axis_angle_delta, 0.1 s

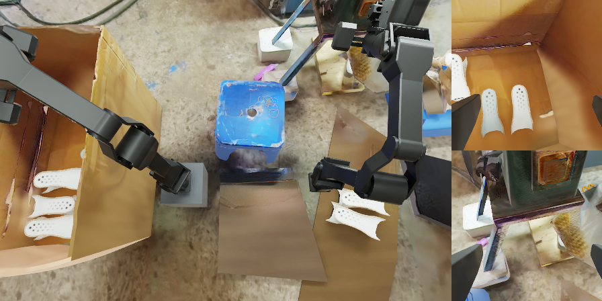R 351 -294 279, 74 -12 -66, -17 -99 0, 85. L 166 541 362, 27 54 -80, 96 -19 20, 86. Camera -129 65 844, 28 2 -96, 1 -100 -2

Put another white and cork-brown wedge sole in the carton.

right position: 0.0 0.0 0.0
left position: 0.1 -0.1 0.2; rotation: 0.05 -0.38 -0.92 0.6
